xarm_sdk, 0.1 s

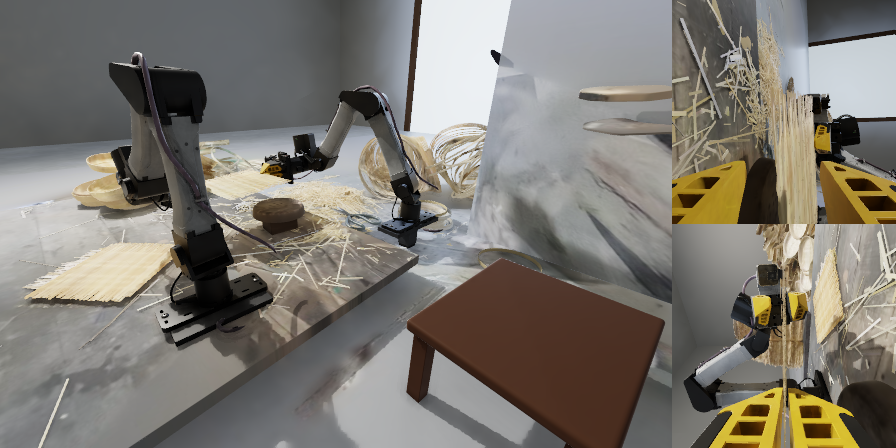R 346 6 229, -4 100 -5, 1 -5 -100, 2. L 350 213 224, 50 -85 -19, -2 -23 97, 44. Camera -520 437 458, 70 -59 -40, -65 -76 0
right.set_servo_cartesian([346.0, 5.7, 229.4, -92.9, -0.4, 2.0])
right.set_gripper_position(18)
left.set_servo_cartesian([350.3, 212.5, 224.0, 101.1, -7.8, 29.0])
left.set_gripper_position(401)

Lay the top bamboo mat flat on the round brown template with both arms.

right.set_servo_cartesian([346.0, 5.8, 229.4, -93.0, -0.3, 2.0])
right.set_gripper_position(0)
left.set_servo_cartesian([356.9, 210.7, 218.8, 102.0, -6.1, 31.4])
left.set_gripper_position(396)
